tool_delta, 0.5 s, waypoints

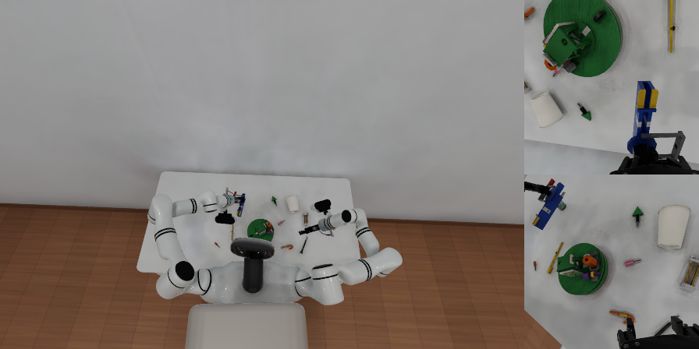R 235 1322 447, -44 89 11, 82 35 46, 55. L -97 1307 616, 33 83 46, -94 27 19, 14. Camera 1473, 1 86 50, 100 -1 0

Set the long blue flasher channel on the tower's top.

R500501500500500470501 L578400453504524565486
